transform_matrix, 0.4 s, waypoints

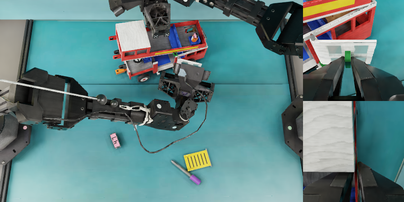R 280 15 128, -6 11 -99, 97 25 -3, 3. L 176 -97 63, 86 -23 -45, -26 -97 0, 6. Camera -149 8 809, 29 1 -96, 0 -100 -1
right matrix: -0.241 0.969 -0.062 0.280 0.962 0.247 0.113 0.015 0.125 -0.032 -0.992 0.128; gripper: 0.003
left matrix: 0.438 -0.259 0.861 0.176 -0.120 -0.966 -0.230 -0.097 0.891 -0.003 -0.454 0.063; gripper: 0.006

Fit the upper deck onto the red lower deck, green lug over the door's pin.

right matrix: -0.240 0.969 -0.055 0.287 0.961 0.246 0.125 0.010 0.134 -0.023 -0.991 0.128; gripper: 0.000
left matrix: 0.439 -0.258 0.861 0.177 -0.121 -0.966 -0.228 -0.097 0.890 -0.004 -0.455 0.063; gripper: 0.000
